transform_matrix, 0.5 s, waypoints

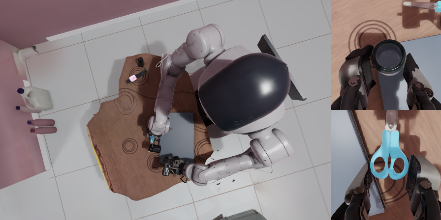R 401 -11 77, 28 15 -95, 75 -65 12, 47. L 409 166 126, 56 -48 -67, -65 -76 0, 38. Camera 301 -39 1398, -3 -5 -100, -87 50 0
right matrix: 0.598 0.750 0.283 0.401 0.745 -0.650 0.151 -0.011 0.297 0.121 -0.947 0.077; gripper: 0.047
left matrix: 0.508 -0.653 0.562 0.409 -0.441 -0.758 -0.481 0.166 0.740 -0.004 -0.672 0.126; gripper: 0.038

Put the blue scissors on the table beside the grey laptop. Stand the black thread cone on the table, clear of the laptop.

right matrix: 0.321 0.896 0.307 0.497 0.899 -0.391 0.199 -0.024 0.299 0.212 -0.930 0.071; gripper: 0.002
left matrix: 0.583 -0.491 0.647 0.528 -0.330 -0.871 -0.364 0.202 0.742 -0.001 -0.670 0.126; gripper: 0.025
